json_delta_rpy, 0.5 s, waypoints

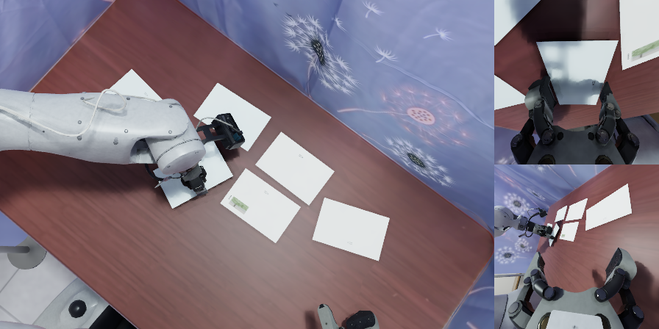R 340 -263 104, 66 66 -35, 27 -64 -72, 121. L 386 116 20, -2 -6 -100, -43 -90 6, 84. Camera 311 -64 956, 16 10 -98, 58 -81 1

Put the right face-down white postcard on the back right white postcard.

{"right": {"position": {"x": 0.0, "y": -0.1, "z": 0.0}, "rotation": {"roll": 0.0, "pitch": 0.1, "yaw": -0.1}}, "left": {"position": {"x": 47.2, "y": -55.8, "z": 96.5}, "rotation": {"roll": -20.7, "pitch": 4.3, "yaw": -0.7}, "grip": 0.64}}
